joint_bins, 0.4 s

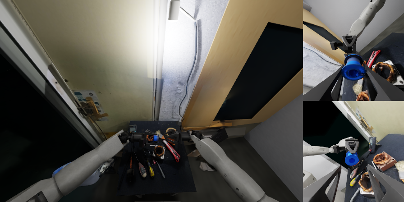R joints -6 -33 25 97 -54 -38 58, 465 -41 170, 0 100 0, 70 0 -72, 69. L joints 18 48 -48 -100 6 -39 35, 454 33 165, 0 -100 -9, -71 6 -70, 49. Torso joints -304. Base. Camera 155 60 751, 76 0 -65, 0 -100 0

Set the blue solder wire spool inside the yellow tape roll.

128 128 128 128 128 128 128 196 126 120 128 135 129 117 123 16 128 128 128 128
